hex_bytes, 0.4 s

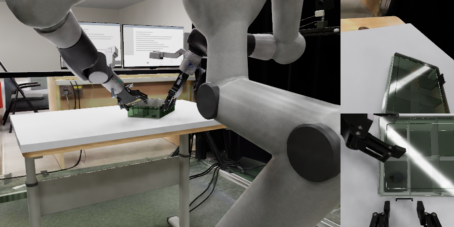R -7 178 1147, -45 88 15, 32 0 95, 43. L -131 178 1170, 37 55 75, 91 -36 -18, 69. Camera 228, 0 18 98, 100 1 0

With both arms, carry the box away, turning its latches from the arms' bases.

83BA5F78A51889D48E000B457A495C5E5533753003
